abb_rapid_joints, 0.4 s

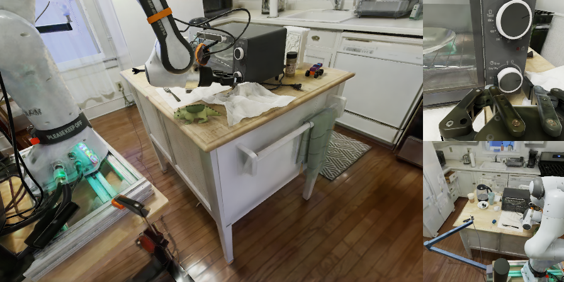R joints 0 26 -4 -142 -160 119 -3, 596 -112 69, 89 -36 -27, -37 -93 1, 44. Camera -18 -644 377, 51 61 -60, 71 -70 -11
MoveAbsJ [0.2,25.6,-4.3,-141.6,-160.3,118.8,-3.0], vmax, fine, tool0;
g_MoveTo 43.9;

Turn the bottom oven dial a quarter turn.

MoveAbsJ [0.5,26.1,-3.8,-142.3,-159.5,116.6,4.1], vmax, fine, tool0;
g_MoveTo 57.4;
